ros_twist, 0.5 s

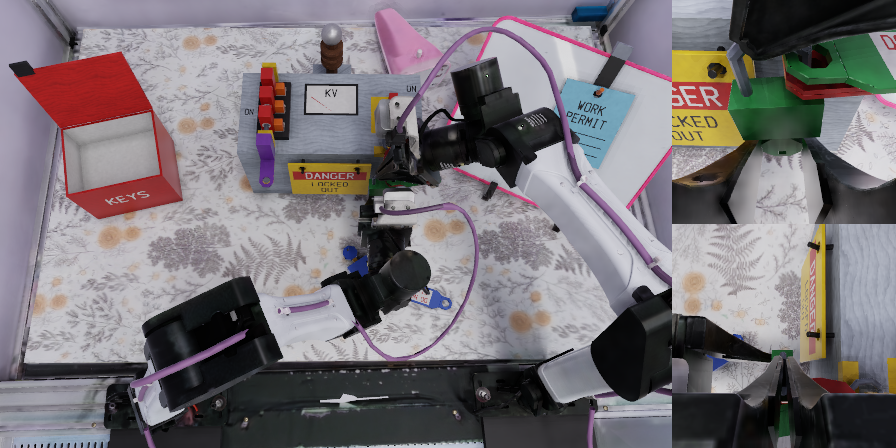R 323 -52 210, 2 87 -50, 100 0 4, 4. L 319 -60 121, 99 -3 -10, -3 -100 1, 25. Camera 22 27 893, 31 -1 -95, -3 -100 0

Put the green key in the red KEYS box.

right_twist: {linear: {x: 0.000, y: 0.000, z: 0.000}, angular: {x: 0.00, y: 0.00, z: 0.00}}
right_gripper: {position: 0.000}
left_twist: {linear: {x: -0.001, y: -0.004, z: -0.044}, angular: {x: 0.00, y: 0.00, z: 0.00}}
left_gripper: {position: 0.014}
